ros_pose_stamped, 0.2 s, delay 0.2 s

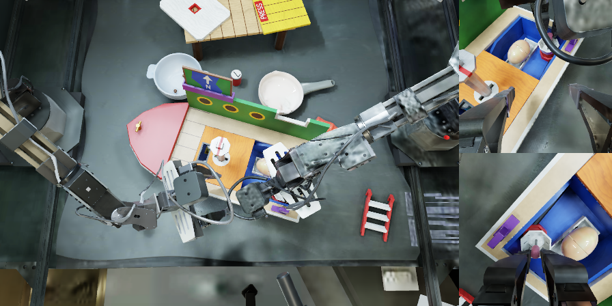R -160 -109 70, 0 -1 -100, 89 46 -1, 10. L -178 31 115, 26 -81 -53, -95 -31 0, 62. Camera -313 20 825, 30 -1 -95, 0 -100 1
right_pose: {position: {x: -0.1598, y: -0.1095, z: 0.0696}, orientation: {x: -0.520, y: -0.854, z: 0.004, w: 0.000}}
right_gripper: {position: 0.0097}
left_pose: {position: {x: -0.1784, y: 0.0306, z: 0.1145}, orientation: {x: 0.709, y: -0.514, z: 0.390, w: 0.286}}
left_gripper: {position: 0.0622}

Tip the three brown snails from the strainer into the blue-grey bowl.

right_pose: {position: {x: -0.1628, y: -0.1100, z: 0.0605}, orientation: {x: -0.520, y: -0.854, z: 0.003, w: 0.002}}
right_gripper: {position: 0.0000}
left_pose: {position: {x: -0.1781, y: 0.0307, z: 0.1143}, orientation: {x: 0.708, y: -0.515, z: 0.391, w: 0.285}}
left_gripper: {position: 0.0628}
